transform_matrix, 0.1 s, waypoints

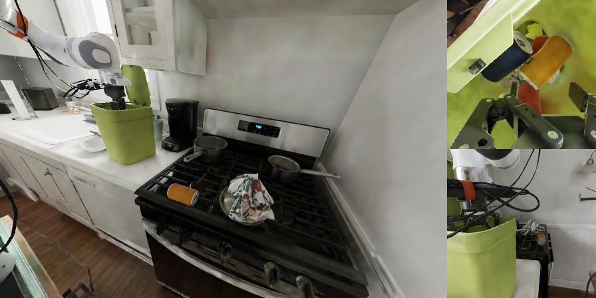R 524 190 215, 3 3 -100, 66 75 4, 74. Camera 139 -589 438, 82 37 -44, 46 -88 10
matrix: -0.753 0.657 0.026 0.524 0.658 0.753 0.027 0.190 -0.002 0.038 -0.999 0.215; gripper: 0.074

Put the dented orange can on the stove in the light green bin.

matrix: -0.754 0.657 0.020 0.522 0.657 0.753 0.023 0.184 0.000 0.030 -1.000 0.246; gripper: 0.073
